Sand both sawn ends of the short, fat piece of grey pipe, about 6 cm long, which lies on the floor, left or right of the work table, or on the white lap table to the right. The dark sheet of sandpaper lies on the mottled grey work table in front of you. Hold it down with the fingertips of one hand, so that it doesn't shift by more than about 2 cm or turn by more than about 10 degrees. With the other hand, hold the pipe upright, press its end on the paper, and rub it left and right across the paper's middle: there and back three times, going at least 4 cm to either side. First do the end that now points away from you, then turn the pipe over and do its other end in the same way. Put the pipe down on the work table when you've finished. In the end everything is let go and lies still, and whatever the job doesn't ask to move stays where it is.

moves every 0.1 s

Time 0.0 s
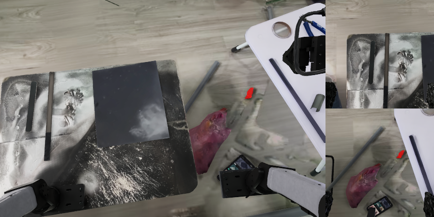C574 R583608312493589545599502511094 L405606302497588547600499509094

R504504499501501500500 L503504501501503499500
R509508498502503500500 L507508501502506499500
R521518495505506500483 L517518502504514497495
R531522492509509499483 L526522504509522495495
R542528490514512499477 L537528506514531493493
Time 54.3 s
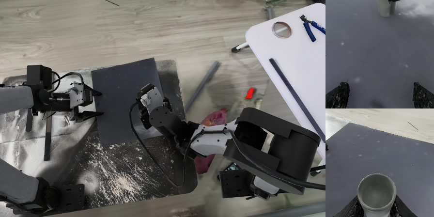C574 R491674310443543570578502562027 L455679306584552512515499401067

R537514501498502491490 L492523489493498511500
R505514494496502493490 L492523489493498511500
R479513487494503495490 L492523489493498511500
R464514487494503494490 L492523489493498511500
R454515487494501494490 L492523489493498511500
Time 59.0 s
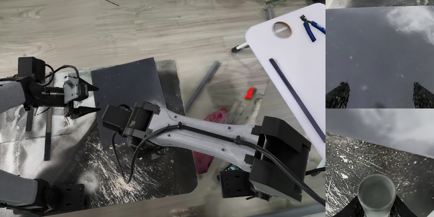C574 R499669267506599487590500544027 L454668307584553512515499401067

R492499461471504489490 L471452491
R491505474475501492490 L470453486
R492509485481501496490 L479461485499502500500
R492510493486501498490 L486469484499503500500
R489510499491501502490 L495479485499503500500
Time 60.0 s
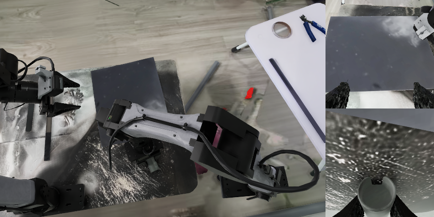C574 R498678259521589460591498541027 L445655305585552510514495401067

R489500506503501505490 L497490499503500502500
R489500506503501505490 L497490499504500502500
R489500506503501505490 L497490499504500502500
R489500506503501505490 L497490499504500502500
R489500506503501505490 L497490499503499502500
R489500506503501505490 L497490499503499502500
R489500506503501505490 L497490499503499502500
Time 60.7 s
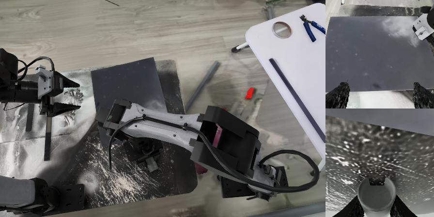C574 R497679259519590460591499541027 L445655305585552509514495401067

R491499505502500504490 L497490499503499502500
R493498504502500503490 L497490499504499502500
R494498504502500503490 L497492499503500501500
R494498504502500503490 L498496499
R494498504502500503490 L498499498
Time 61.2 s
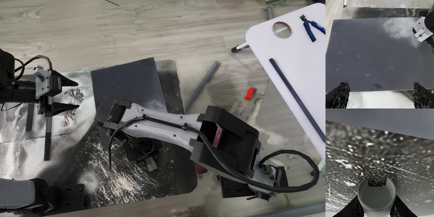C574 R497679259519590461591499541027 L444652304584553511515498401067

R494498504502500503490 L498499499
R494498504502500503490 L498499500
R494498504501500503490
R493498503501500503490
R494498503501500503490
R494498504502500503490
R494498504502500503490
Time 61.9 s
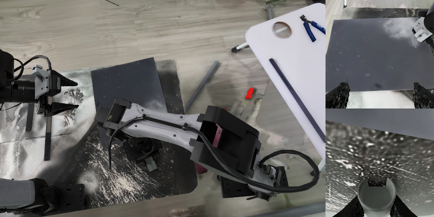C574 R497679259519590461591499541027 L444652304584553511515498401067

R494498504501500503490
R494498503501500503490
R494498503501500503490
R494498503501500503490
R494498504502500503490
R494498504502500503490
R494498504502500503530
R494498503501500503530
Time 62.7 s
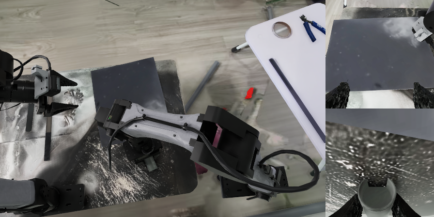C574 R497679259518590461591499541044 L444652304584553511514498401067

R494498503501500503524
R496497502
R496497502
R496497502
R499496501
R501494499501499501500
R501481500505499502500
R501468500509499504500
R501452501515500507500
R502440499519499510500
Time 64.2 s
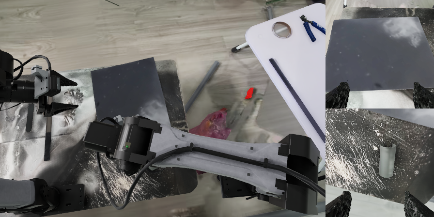C574 R494653259498600496591503542056 L444652304584553511514498401067

R511493504507502498500
R510495502504501498500
R510494499
R509495498
R509494498
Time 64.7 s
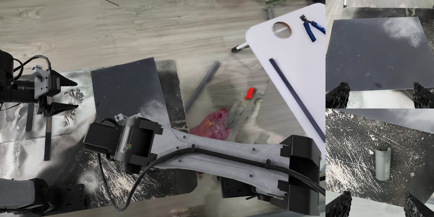C574 R494653261499600500591501540056 L444652304584553511514498401067

R509495497
R509495497
R509495498
R509494497
R509495497
R509495497
R509495497
R508494497
R508494497
R507494498
R506494499
R506494499
R506494498
R506494498
R506494498
R506494498
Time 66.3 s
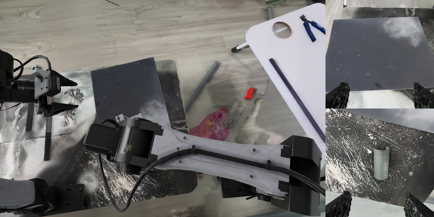C574 R495653260500600500591500541056 L444652304584553511514498401067

R506495498
R505495499
R503497500
R502499500
hold
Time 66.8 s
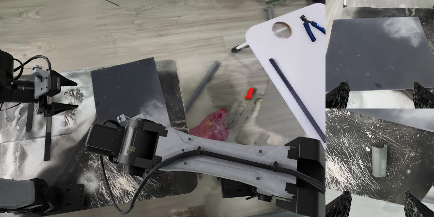C574 R496652260500600501591500541056 L444652304584553511514498401067

hold
hold
hold
hold
hold
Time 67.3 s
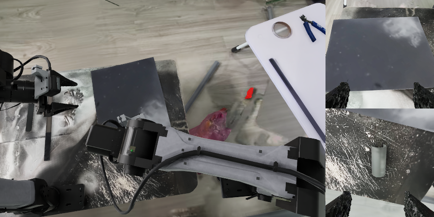C574 R496652260500600501591500541056 L444652304584553511514498401067

hold
hold
hold
hold
hold
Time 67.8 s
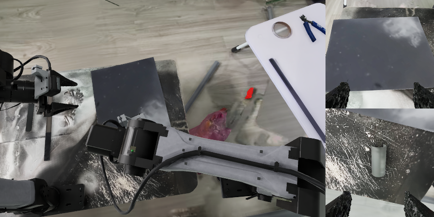C574 R496651260500600501591500541056 L444652304584553511514498401067

done
